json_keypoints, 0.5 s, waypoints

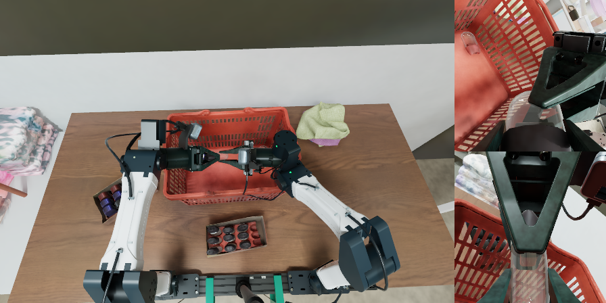R 346 60 306, 8 100 -4, 85 -4 52, 24. L 341 89 315, 23 -86 -45, -46 -51 73, 41. Camera 46 59 916, 46 -2 -89, -3 -100 0
{"right": {"points": [336.8, -59.8, 310.8, 327.0, 60.7, 294.2, 364.8, 58.8, 317.4]}, "left": {"points": [313.5, 192.5, 369.2, 327.4, 73.7, 337.3, 355.2, 104.3, 293.0]}}

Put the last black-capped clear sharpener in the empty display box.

{"right": {"points": [336.9, -59.8, 311.0, 328.1, 60.7, 295.0, 363.8, 58.9, 316.9]}, "left": {"points": [313.5, 192.5, 369.2, 328.7, 75.2, 335.3, 353.7, 102.6, 295.4]}}
